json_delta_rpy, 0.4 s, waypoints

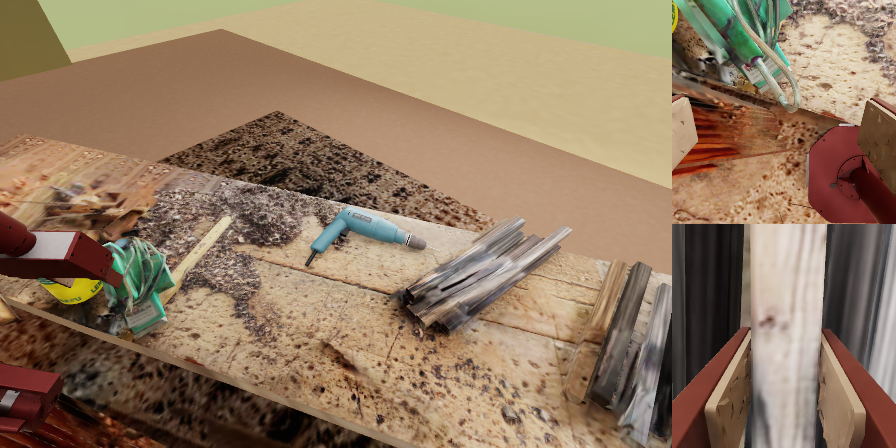R 437 -832 66, 20 -17 -96, -65 -76 0, 22. L 447 418 270, 28 0 -96, -1 -100 0, 74. Base. Camera 129 0 729, 70 0 -71, 0 -100 1

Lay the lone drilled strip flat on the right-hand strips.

{"right": {"position": {"x": 0.1, "y": 0.2, "z": -3.6}, "rotation": {"roll": -0.1, "pitch": 0.0, "yaw": 0.0}, "grip": 0.00}, "left": {"position": {"x": 0.1, "y": -0.1, "z": 0.0}, "rotation": {"roll": 0.1, "pitch": 0.1, "yaw": 0.0}}}
